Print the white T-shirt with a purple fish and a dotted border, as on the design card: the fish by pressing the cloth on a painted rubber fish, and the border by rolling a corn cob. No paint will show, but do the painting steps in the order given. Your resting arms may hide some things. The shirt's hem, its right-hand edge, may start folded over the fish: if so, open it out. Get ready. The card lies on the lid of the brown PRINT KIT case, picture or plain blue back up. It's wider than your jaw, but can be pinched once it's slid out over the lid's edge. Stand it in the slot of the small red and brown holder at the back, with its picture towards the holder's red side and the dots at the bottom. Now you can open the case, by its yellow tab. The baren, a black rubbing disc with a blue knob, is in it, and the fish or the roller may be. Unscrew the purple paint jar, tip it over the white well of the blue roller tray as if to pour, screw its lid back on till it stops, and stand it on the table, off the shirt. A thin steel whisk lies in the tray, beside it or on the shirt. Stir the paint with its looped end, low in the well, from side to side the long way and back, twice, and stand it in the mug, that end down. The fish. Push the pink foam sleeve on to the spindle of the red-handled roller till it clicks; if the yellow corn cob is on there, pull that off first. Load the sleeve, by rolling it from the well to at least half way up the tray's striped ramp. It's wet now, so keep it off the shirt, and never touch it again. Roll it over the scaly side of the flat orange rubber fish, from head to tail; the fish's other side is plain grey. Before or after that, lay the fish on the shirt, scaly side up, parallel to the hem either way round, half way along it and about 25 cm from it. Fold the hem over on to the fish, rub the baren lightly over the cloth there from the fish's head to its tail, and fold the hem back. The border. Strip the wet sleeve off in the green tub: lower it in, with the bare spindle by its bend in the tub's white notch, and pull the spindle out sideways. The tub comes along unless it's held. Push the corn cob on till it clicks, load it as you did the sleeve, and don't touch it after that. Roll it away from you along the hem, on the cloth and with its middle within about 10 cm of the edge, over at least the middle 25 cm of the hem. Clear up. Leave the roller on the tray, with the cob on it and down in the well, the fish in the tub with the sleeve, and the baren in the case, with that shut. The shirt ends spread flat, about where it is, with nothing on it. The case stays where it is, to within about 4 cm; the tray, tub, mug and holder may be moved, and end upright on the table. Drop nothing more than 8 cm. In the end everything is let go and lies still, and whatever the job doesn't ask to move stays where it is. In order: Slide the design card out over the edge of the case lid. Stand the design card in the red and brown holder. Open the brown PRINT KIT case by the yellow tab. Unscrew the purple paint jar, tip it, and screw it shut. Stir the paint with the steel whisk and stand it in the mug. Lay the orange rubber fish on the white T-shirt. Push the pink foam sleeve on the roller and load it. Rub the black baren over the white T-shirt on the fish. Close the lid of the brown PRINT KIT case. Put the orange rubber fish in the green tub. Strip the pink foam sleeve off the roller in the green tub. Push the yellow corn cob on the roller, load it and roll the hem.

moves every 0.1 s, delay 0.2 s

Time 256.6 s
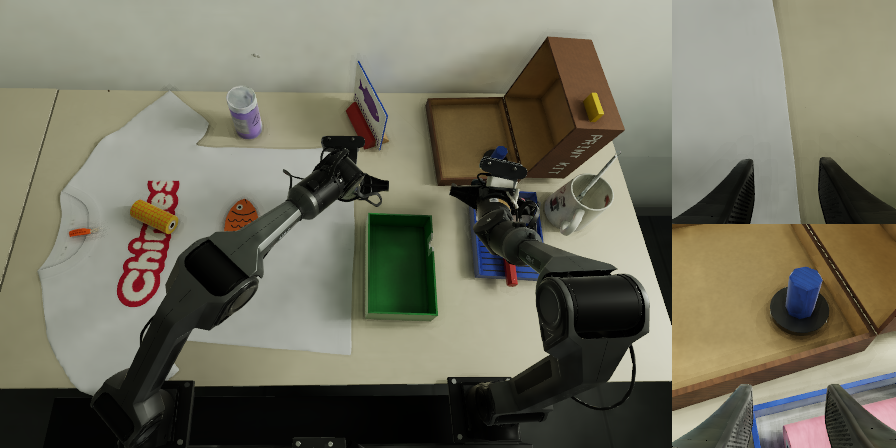C567 R591699364529561574594496466041 L516705359513593535599489493037

R508492524508504500500 L504494499
R506492521507504500500 L503495499
R505492519506503499500 L502496499
R504492516506502499500 L501497500
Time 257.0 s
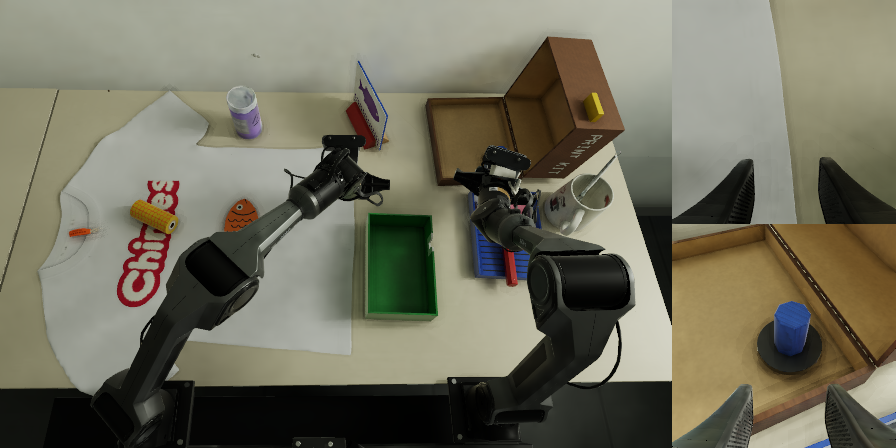C567 R594699370533556576592498461041 L517704359514592536599488493037

R504492514506502500500 L500497501
R504492513506502500500 L500497501
R504492514505502500500 L500498501
R503492514505501500500 L500498500
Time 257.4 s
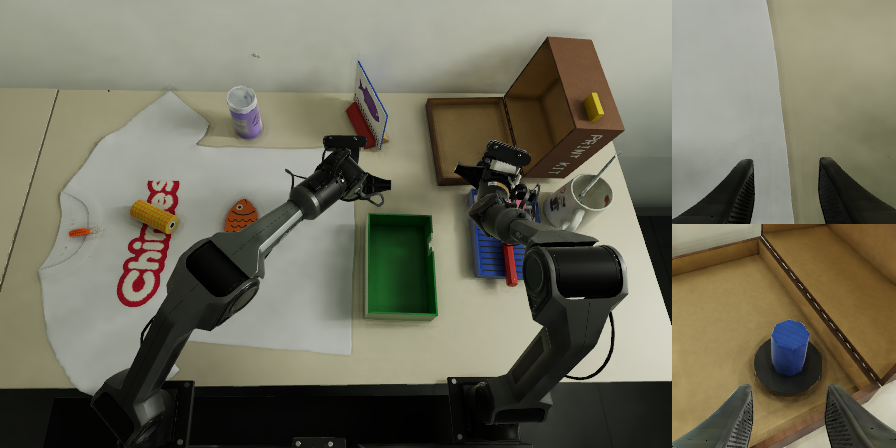C567 R596700373536554576591500458041 L517704359514592536599488493037

R502492511504501500500
R501492508504500500500
R500492507503500499500
R500492506503500499500
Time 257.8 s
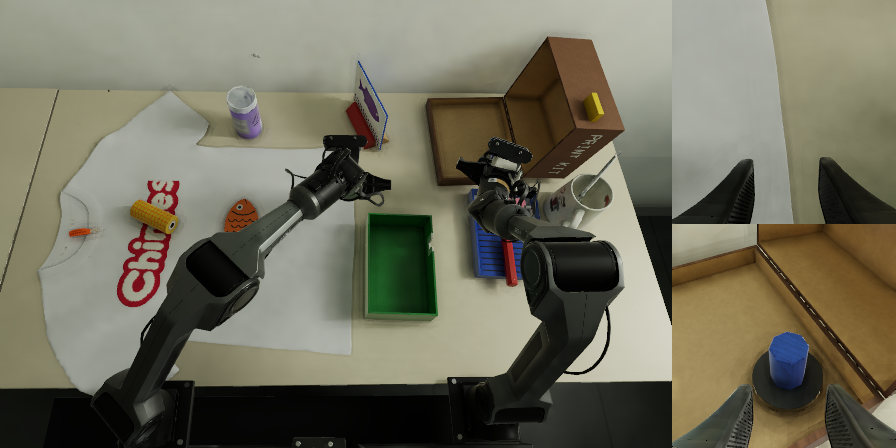C567 R597700375537553577590501456041 L517703359514592536599488493037

R499492506503499499500
R499492506
R499493505
R499495503
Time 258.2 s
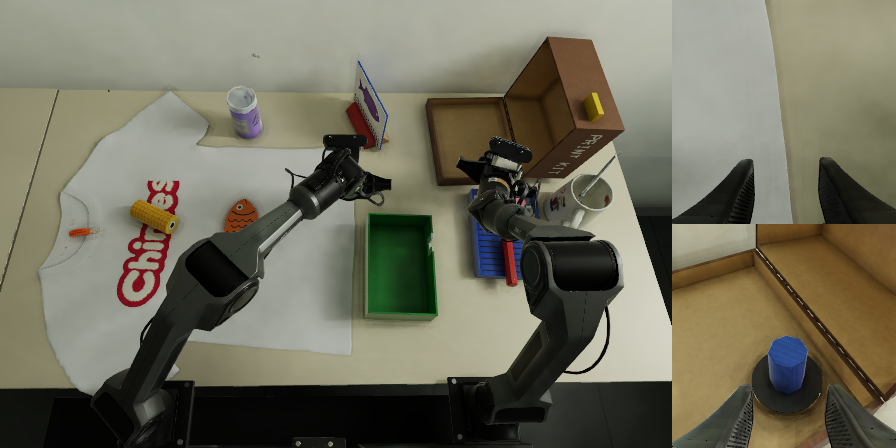C567 R597699376537552577590501456041 L517703359514592536599488493037

R499497502
R499498501
hold
hold
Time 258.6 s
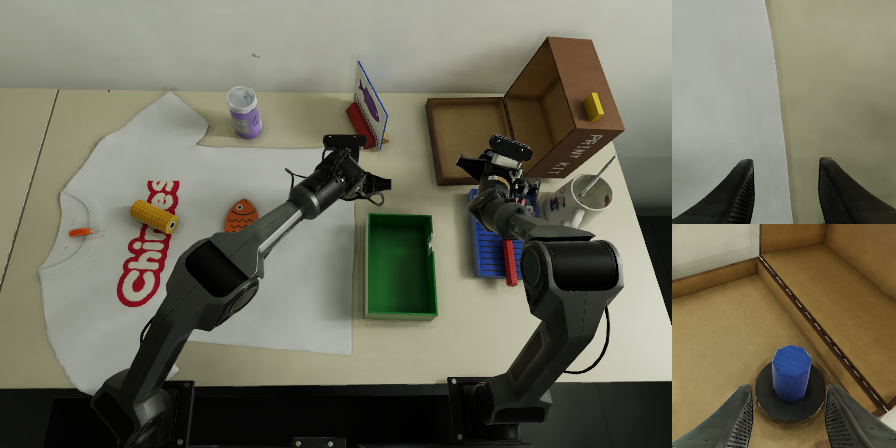C567 R597698377537550578590501457041 L517703359514592536599488493037

hold
R504507508500500500510
R508513514500501500510
R510514514500501500505
R510515512
R508514511
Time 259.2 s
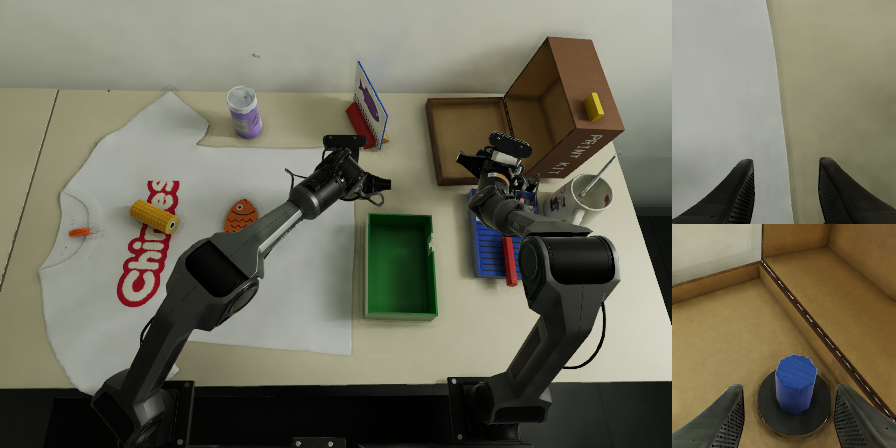C567 R598700380537550578590502457051 L517703359514592536599488493037

R507513510
R506511507
R505509506
R505508505
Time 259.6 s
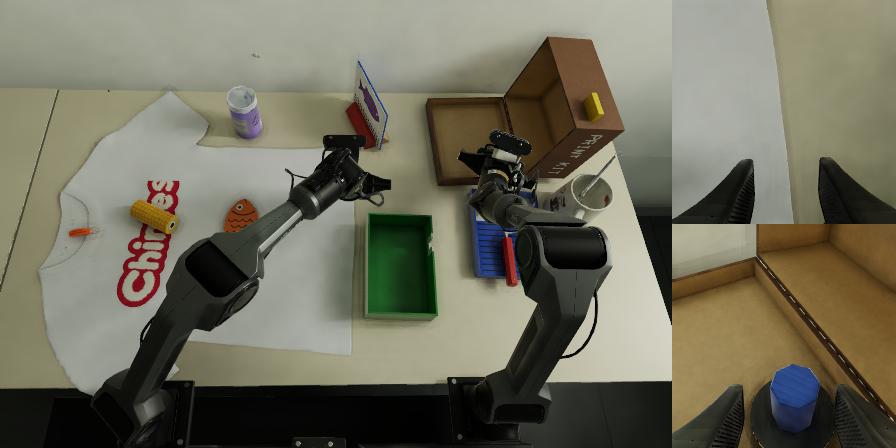C567 R600704384537550578590502456051 L517703359514592536599488493037

R504508505
R504509505
R504509505
R504508504
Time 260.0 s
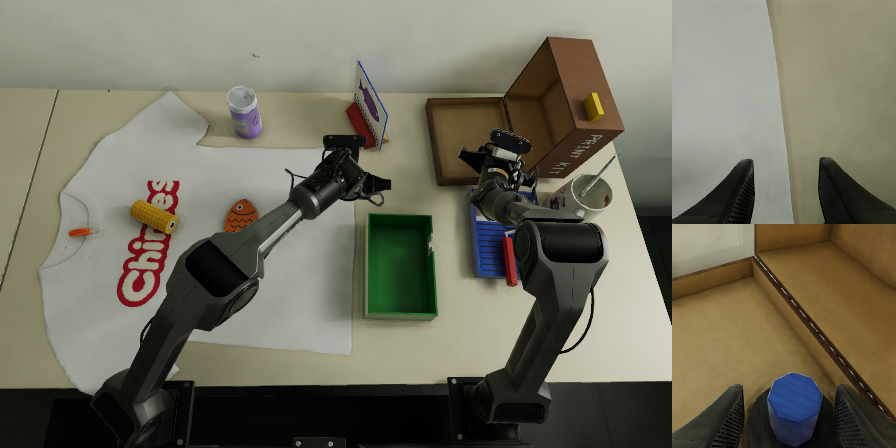C567 R601706386537549579590502456051 L517703359514592536599488493037

R503506501
R502505500
R501504499
R501504499
